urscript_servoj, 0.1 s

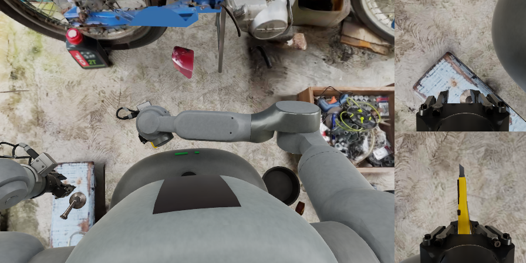R joints -19 82 -62 85 116 -31 65, 270 146 103, 5 18 -98, 45 -88 -15, 21. L joints 53 12 41 -129 -61 37 -8, 108 390 214, -3 2 -100, -69 -73 0, 41. Camera 120 10 1000, 18 -5 -98, -3 -100 4
servoj([-0.3369, 1.4356, -1.0753, 1.4797, 2.0286, -0.5378, 1.1411]) # right
rq_move(200) # right
servoj([0.9288, 0.2038, 0.7221, -2.2478, -1.0572, 0.6454, -0.1398]) # left
rq_move(147) # left

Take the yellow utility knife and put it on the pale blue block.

servoj([-0.2575, 1.4246, -1.1387, 1.5356, 2.0350, -0.5640, 1.0949]) # right
rq_move(255) # right
servoj([0.9170, 0.1961, 0.6262, -2.2388, -0.9657, 0.6962, -0.0016]) # left
rq_move(145) # left
